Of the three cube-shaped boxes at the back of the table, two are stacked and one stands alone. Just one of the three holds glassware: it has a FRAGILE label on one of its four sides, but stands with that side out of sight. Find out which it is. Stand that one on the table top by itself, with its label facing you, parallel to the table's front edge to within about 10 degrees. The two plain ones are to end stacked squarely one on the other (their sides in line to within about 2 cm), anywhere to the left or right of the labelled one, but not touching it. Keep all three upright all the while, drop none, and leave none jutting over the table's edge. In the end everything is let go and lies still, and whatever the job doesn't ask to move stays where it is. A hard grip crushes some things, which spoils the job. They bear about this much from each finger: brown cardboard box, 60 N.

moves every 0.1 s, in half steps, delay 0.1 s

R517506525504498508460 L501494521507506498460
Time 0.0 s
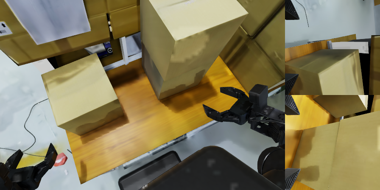C568 R566655315445557561575502566103e618615194 L404657268483560578598502520103e469647167

R535510547508498513460 L501490542516512495460
R548514560508500515460e533510542 L498488552519514494460
R528508538505500510460e538490531 L495492530509508497460e480500502
R532508538506500506460 L506482533511508497460e476498496
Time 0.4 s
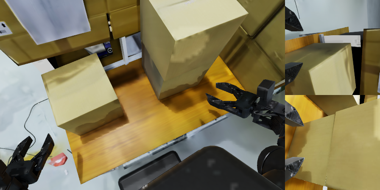C568 R573656324439548563574505567056e621618199 L405655277492551585599497511057e468649170

R535506549508500513460 L515476545516512497460
R542504560510500514460 L517474552518514495460
R534498557509500511471e521516547 L528470555518514497471
R530494556510502509485e521510545 L537468556516514497485e480500508
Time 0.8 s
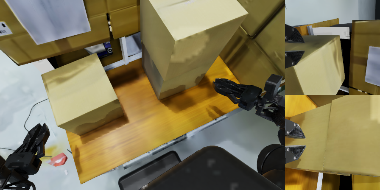C568 R580656334435538565573508568001e624621206 L409650286501542591600495502002e465649172

R529496554510502509500 L543468556516514497500e475498505
R517498533506500506500 L522484530506508500500
R514494530507500504500 L528484530507508498500
R515490537506500506500 L541478543509510497500
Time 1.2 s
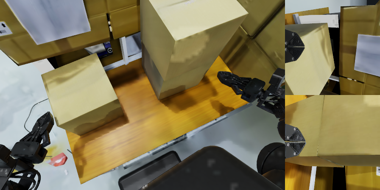C568 R584656342433532568573507568000e626624213 L416645294509534594600493494000e462649174

R519488544508502507500 L551474550512510495500e482500509
R512490529507502504500 L531482533507506498500e477494495
R508492526505500504500 L531488527504508501500
R510488535507500504500 L545484538507510498500
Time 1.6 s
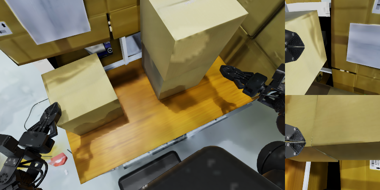C568 R587654348433527569573507568000e626627218 L424642302514529595599491488000e460649176

R512484542509500505500 L554474547509512497500
R507488525505500504500 L532482531507506498500e480498504
R504488527506500502500 L534482530507506498500e476496503
R502484534508500502500 L545486536504508499500
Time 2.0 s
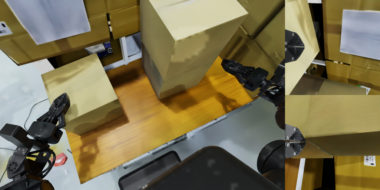C568 R589652354433522570573506568000e626629223 L432638309520523595598490482000e458649179

R500482540507500504500 L557478544507512498500
R500488525 L534482530505508497500
R496484524506500502500 L533484529505506497500e479498512
R492480531506500502500 L547480538507508498500e476496515
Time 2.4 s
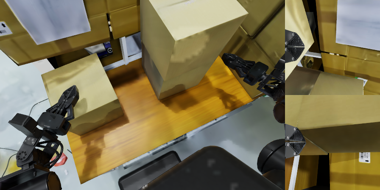C568 R589649360432518571573504568000e625631229 L442634316526519595596489476000e456650183

R491478539507498504500 L556478541506510500500
R494486525 L536484526504506499500
R492484525 L535482528504508499500
R488476530504500501500 L545480538504508499500e480498529
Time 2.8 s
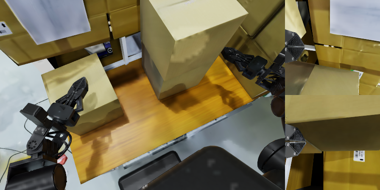C568 R588646366431515571572504569000e625632234 L450631322531516594595489470000e453650187

R486470536508498502500 L557472544507510498500e480496536
R491484522 L536482526504508499500
R490480524 L536482526504508499500
R488472530504498501500 L548478534506508500500
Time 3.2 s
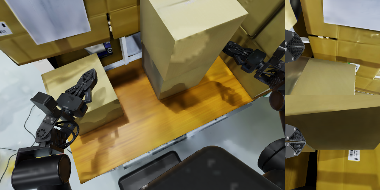C568 R586641372431512571572503569000e625632240 L459627329537513592593489464000e451649193

R484464535506496502500 L558472542506510500500e485494541
R489478522 L538480527504508499500e477492526
R489476520 L534480526504508501500
R488470524501498503500 L546480532504510501500
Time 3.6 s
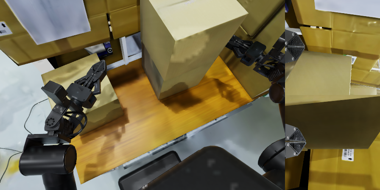C568 R583636377430510571571502570000e625632246 L468624335543509590590490458000e449648200

R484458529506496502500 L559472538506512500500
R491474520 L538480525504508499500
R492472518 L538478525504508499500e482488530
R489464522501496503500 L550476533504510499500e479484539
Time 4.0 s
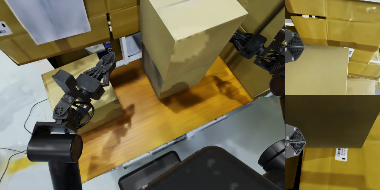C568 R582630381429508570570501572000e626631250 L477620341548507587588491453000e449647206

R484452524503494503500 L558474536506512502500
R491472516 L537478522504508501500
R492470512 L539476523504508501500
R489460513502496501500 L551476529506510502500e488482542
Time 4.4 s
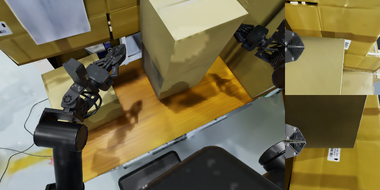C568 R579623385427506568568502573000e627629256 L487616347554505584584492446000e447645215

R487448515504494501500 L559472532506512500500e487478546
R492466512 L535482522504508501500
R493474508502498501500 L530482518504506501500
R492474506502496501500 L532482517504508501500
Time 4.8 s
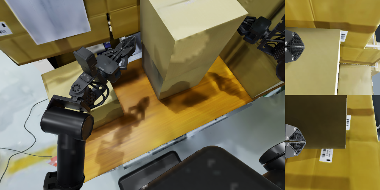C568 R577615387425504566566501575000e628627260 L496612352559502581581494441000e445642221

R492474504 L533484515504508501500e483480526
R493480502499498502500 L524486512504506501500e477480520
R493482502 L516492509
R495484503502498501500 L514492509
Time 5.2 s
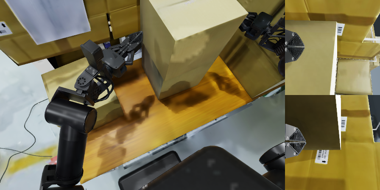C568 R576612387424504565565501576000e628625261 L501610354563501578578496437000e444639225

R497486501 L513494506502502501500
R497490501 L511496506e480486510
R497490501 L511494506500504500500e475482511
R497490503500498500500 L506496506
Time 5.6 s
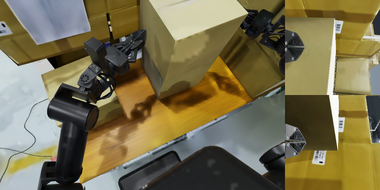C568 R575609388423503564564501577000e628625262 L504609355564501577577496436000e443638227

R495488503 L506494506
R497494501 L508496502502502501500
L506498502e489492503
Le487492502
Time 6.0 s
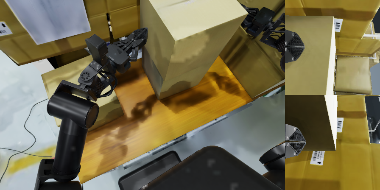C568 R575608388423503563563501577000e629624263 L505608356565500576576496435000e441636229

hold
hold
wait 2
R501528503496500501500 L498520499496494513500
R504558506489502501500 L498542499492486525500
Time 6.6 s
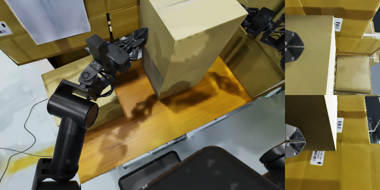C568 R575609388423504563563501577000e628624263 L504610356563504578578498437000e440635229

R505550504491502501500 L502526494494492517500
R504550501491502501500 L504530493494494517500
R505564504489504501500 L499546497492488525500
R506554502491502501500 L506532496494492517500
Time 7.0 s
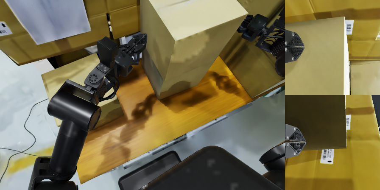C568 R575618389423507564564507576000e627626262 L504617356556516581582506443000e438634229

R504554501491502501500 L506532496496492518500
R505566504489504501500 L501550498496488526500e489490507
R504554501491502501500 L506538494496494520500e489490507
R504552501491502501500 L504542495498494520500
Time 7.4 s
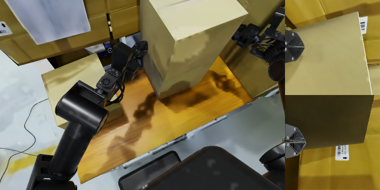C568 R576630389425511565566512574000e626628262 L504626356547526585584517448000e437633230

R503562503489502503500 L498554499500490527500
R502556501491502503500 L508550496498494520500
R502554501491502501500 L505548497500496519500
R504564501489502501500 L500562500501492523500
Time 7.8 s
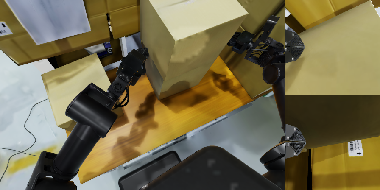C568 R577641390425514565566518573000e624629262 L504635356537533587583530453000e437633230

R503560499489502501500 L503562499500494521500
R503556499491502503500 L504562499502496520500
R502560501491502503500 L501568503503496522500
R502566501489502503500 L503574499501496521500
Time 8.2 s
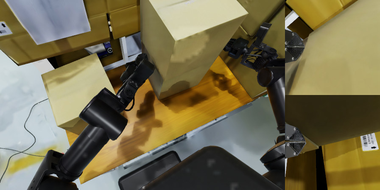C568 R577652390426518565567524570000e622631262 L503647356526536589580544459000e439634230

R501560498489502503500 L504572501504498520500
R501558498489502501500 L504574501506500519500
R499556497489500501500 L502576501505500518500
R499536497493500502500 L503552497503500511500
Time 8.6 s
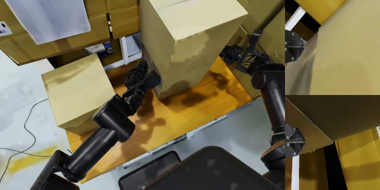C568 R578665389426522564568530567000e620632264 L502661357519535592573557462000e440635230

R498528499495500503500 L504540499503502509500
R499528497496500501500 L504538501504502508500
R499528497494500500500 L502540501502500507500
R499522497 L502530501502500507500
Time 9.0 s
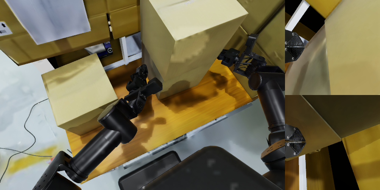C568 R577671389426524563567533566000e618633265 L502669358517534592568563464000e442636230

R498518499496500501500 L504526499503502505500
R498516499 L503520499503502505500
R499512497 L501518498
R499512497497500501500 L504514499
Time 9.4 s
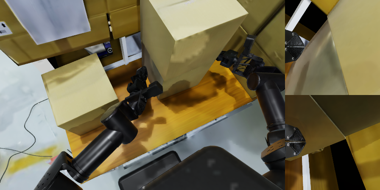C568 R577674389426526562567535565000e617633266 L502673358517533593566567465000e443636230

R499512497 L503514499501500503500
R499512497 L503514499
R499512497497500501500 L503516497501500503500
R501508498 L503510499
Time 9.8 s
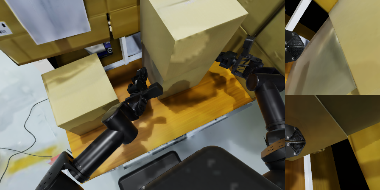C568 R577675389426526562567536565000e617634267 L502675359516532593564568466000e443637230

R500504500 L505508497
L505502497
L503502497
R501504498
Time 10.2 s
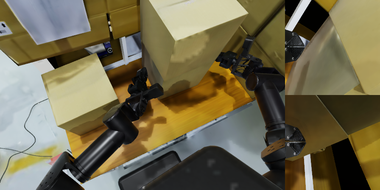C568 R577676389426526562567537565000e616634267 L502676359516532593564569466000e444637230

R501504498
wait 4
R478500489499498502500 L520500509503506499500
R457500478497496503500 L540498519505512497500
R459500478496494505500 L539498517503510499500
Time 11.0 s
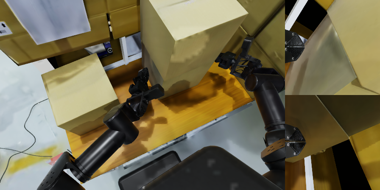C568 R573676387425526561566538565000e616634266 L507677359520530593563568464000e445637231

R473500485497496503500 L527494509503506499500
R477500486499496504500 L525492502503506499500
R473500485499494504500 L530490499501508496500
R481500475499492504500 L534490486500508494500
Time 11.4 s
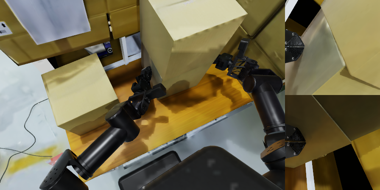C568 R571676386424526560565539565000e616635264 L508677361522529593562569464000e446637232

R486500464498492506500 L539490471498508493500
R498502449495492509500 L550490451495512488500
R505502439492492510500 L556490438493516483500
R506500435492490512500 L559490429490520480500
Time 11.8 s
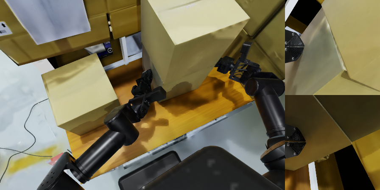C568 R573677378422524557562544565000e618635260 L511677354526531591564565459000e443637228

R506500435491490514500 L558490424488520477500
R501500450492492510500 L551488441491516482500
R498498453492492512500 L549488440491516482500
R498498449491492514500 L549486432488518479500
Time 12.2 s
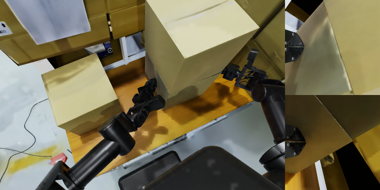C568 R576677370419522554557550565000e621634254 L515678343536535587567556450000e438638222

R496498454492494512500 L547486440489516482500
R490498467492494512500 L542486448490514484500
R487496475491492510500 L540484454492512487500
R486496479492492510500 L539484458494512487500
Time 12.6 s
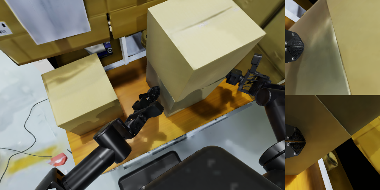C568 R578677364417520551552558563000e623634251 L519678333545539581567545441000e434638217

R487496481495494509500 L539484464494510487500
R487496483496494507500 L534484473495508490500e504508487
R483496488496494507500 L533482477497508491500
R482496492494494506500 L532482479497508491500
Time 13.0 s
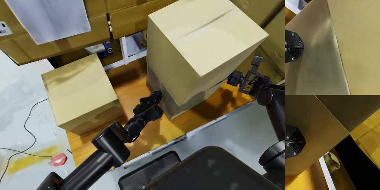C568 R579677362415519549549562561000e623633252 L521678328549541577567539437000e433638214

R481496494496494507500 L531482481497508491500
R481496494496496505500 L531482483498506493500
R479496493496496505500 L530482485498506493500
R479496493496494505500 L531482483497506491500
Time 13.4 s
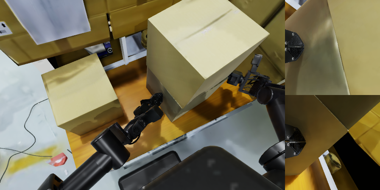C568 R578678362415519549548564560000e623633253 L522679325551542575567536435000e433638213

R479496493496494505500 L531482483499508491500
R480496491498494506500 L527482488500506494500
R482496492499496504500 L525482493500506494500
R482496490499496504500 L525482493502506494500
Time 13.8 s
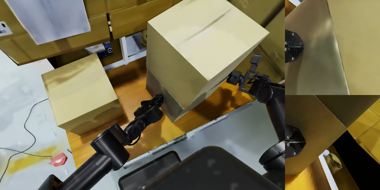C568 R578678363414519548547566559000e623633254 L523679323552542574567534434000e433638212

R482496490499494504500 L525482495502504494500
R482496490499494504500 L523482495502504494500
R482496490499496504500 L523482495502504494500
R482496490 L524482497502504494500
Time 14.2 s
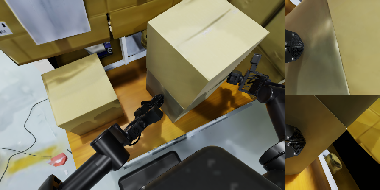C568 R578678363414519548547566559000e623633254 L523679323552542574567533434000e433638212

R482496490501496504500 L524482497502504494500
R483496488501494504500 L522482497502504494500
R483496488499494504500 L522482497502504494500
R482496490 L522482497502504494500
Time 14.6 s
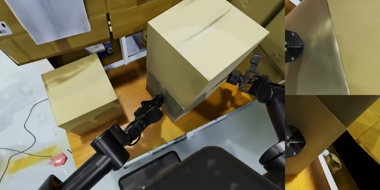C568 R578678363414518548547566559000e623633254 L523679323552542574567533434000e433639212

R482496490 L522482497502504494500
R482496490 L522482497502504494500
R482496490 L522482497502504494500
R504494508502506501500 L502484488495506496500
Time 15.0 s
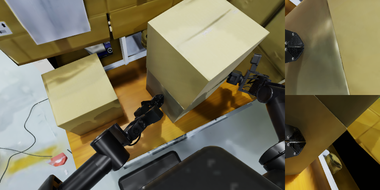C568 R578678363414519548547566559000e623633254 L523679323552542574567533434000e432638212

R526492525505514497500 L481486479490506499500
R529492528506516496500 L461470504483508501500
R525496527504516493500 L448460530476508503500
R515498518504512495500 L449444547482506503500
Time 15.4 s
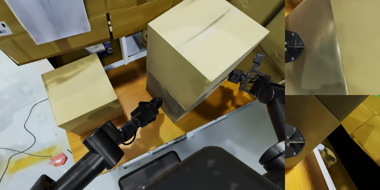C568 R581677367419519556553563556000e622633253 L520677320557551565563523426000e429635213

R510496509503506497500 L455450555485506499500
R505496504 L455462561484506499500
R503496503503502499500 L449464566482506498500
R503498503 L468468548490504499500e506480540
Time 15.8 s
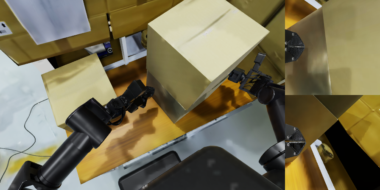C568 R583677369422520559557562554000e622634252 L512670329561559553559511420000e426628224

R502498501 L465476550490502497500e510484535
L466484548484504491500
R503498499501500498500 L447480565485502493500
L466480546493502496500
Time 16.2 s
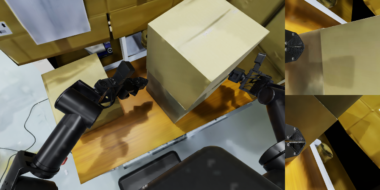C568 R583676369422520560557561555000e622634251 L504667337565562544556500417000e427624232

R501498498 L469480543493502496500
R501498498503498499500 L470486541488502492500
R499498497 L464484547489500494500
L476484534493502496500
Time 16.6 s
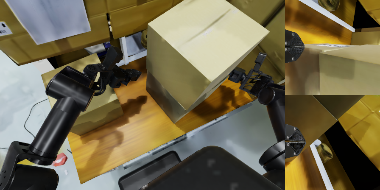C568 R583676369422520559557560556000e622634251 L496664346569562537554490417000e429618240

R499502497 L480486529495502496500
L484492524495500496500
R499500497 L485492520496500499500
L491490516496502499500
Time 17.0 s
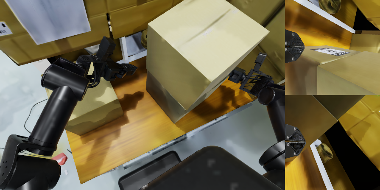C568 R583676369422520559557560556000e622634251 L493663350570562535554486417000e431614245

L491492514
R501500498 L491492514499500497500
L492494510
L492494510499500497500
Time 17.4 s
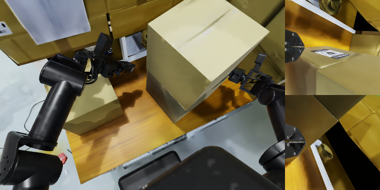C568 R583676368422520559557560556000e622634251 L491663353571562533553483417000e433612248

L494494511496502499500
L495494509
L500492506
L501494503
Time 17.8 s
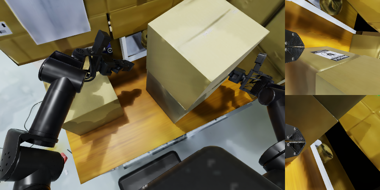C568 R583676368422520559557560556000e622634251 L490662354572562532552482417000e434610250

hold
hold
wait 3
R499464510509500497500 L511472478507498492500
R498430520518500495500 L522442457513498485500
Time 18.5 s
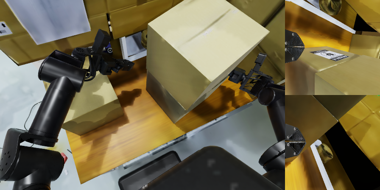C568 R583674369422519560558559557000e622634250 L492659353573560533552482417000e432612247

R498404527525502495500 L524430438516498484500
R500402527525502493500 L526430433516496484500
R498398525527502494500 L532428428516496482500
R497398522527502494500 L534430429516496482500
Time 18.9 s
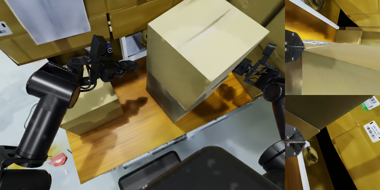C568 R583657373423512563560547564000e623633249 L497645343578548540552486416000e425617236

R496396518529500495500 L539430431516496482500
R497396516529500495500 L542430434518498483500e504550436
R494396511528500497500 L548430436519498481500e515552442
R492392506530498497500 L552428437519496479500
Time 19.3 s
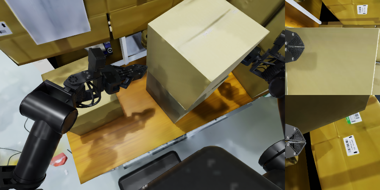C568 R582634377424501565562530572000e624632250 L507626329583529549553492415000e422626222

R490394491532492498500 L554430438519498481500
R486394479534488498500 L555432442519498481500
R484406459533486496500 L552438450519498481500
R479416443531482495500 L550444455516498482500
